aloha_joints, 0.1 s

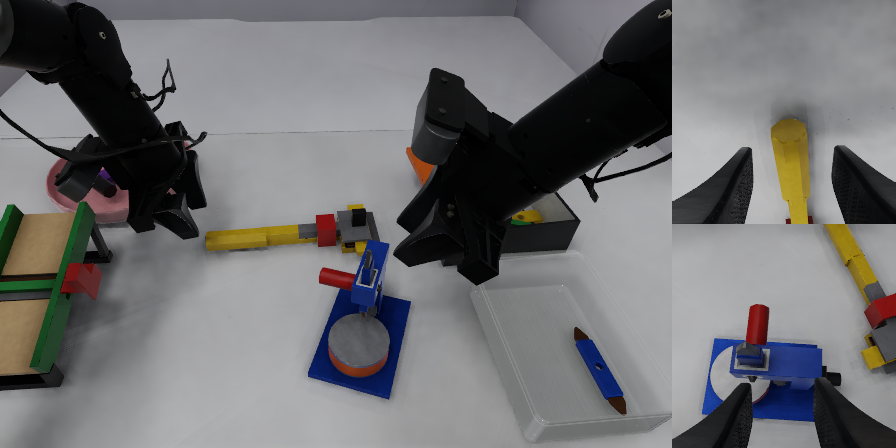R joints 18 92 -50 49 41 -94, 291 -99 143, 17 60 -78, 97 -24 3, 33. L joints -12 125 -90 -17 52 -93, 425 141 61, 7 -26 -96, 100 -3 8, 43. Camera -2 -16 427, 74 -4 -67, -5 -100 0
[-0.216, 2.189, -1.573, -0.298, 0.913, -1.621, 0.43, 0.320, 1.606, -0.880, 0.850, 0.716, -1.643, 0.33]

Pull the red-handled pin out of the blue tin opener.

[-0.218, 2.131, -1.500, -0.201, 0.812, -1.541, 0.43, 0.345, 1.517, -0.733, 1.082, 0.646, -1.757, 0.33]
